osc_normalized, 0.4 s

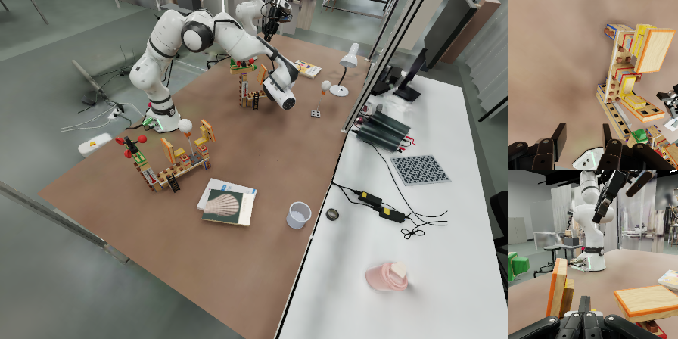R 444 -56 220, -61 78 -13, 79 62 1, 0. L 306 158 322, -2 -56 -83, 77 -53 34, 45. Camera 865 -1173 860, -23 55 -80, 89 46 6

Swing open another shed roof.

[0.122, 0.125, -0.152, -0.002, 0.001, 0.011, 1.00, 0.000, 0.000, 0.000, 0.000, 0.000, 0.000, 0.00]
